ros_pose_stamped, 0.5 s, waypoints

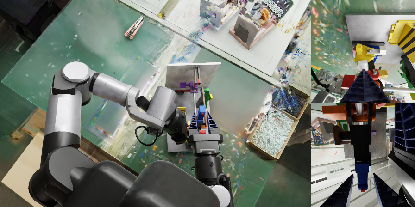R 385 1 265, 81 55 -20, -56 83 1, 44. L 322 8 147, 9 -36 -93, 82 56 -13, 0. Camera 118 25 1130, 24 15 -96, 53 -85 0
right_pose: {position: {x: 0.3853, y: 0.0012, z: 0.2649}, orientation: {x: -0.224, y: 0.741, z: 0.189, w: 0.604}}
right_gripper: {position: 0.0436}
left_pose: {position: {x: 0.3224, y: 0.0085, z: 0.1472}, orientation: {x: 0.449, y: 0.874, z: -0.140, w: 0.126}}
left_gripper: {position: 0.0000}

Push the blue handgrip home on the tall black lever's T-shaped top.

right_pose: {position: {x: 0.3698, y: -0.0095, z: 0.2723}, orientation: {x: -0.224, y: 0.737, z: 0.189, w: 0.609}}
right_gripper: {position: 0.0452}
left_pose: {position: {x: 0.3213, y: 0.0094, z: 0.1517}, orientation: {x: 0.450, y: 0.874, z: -0.140, w: 0.122}}
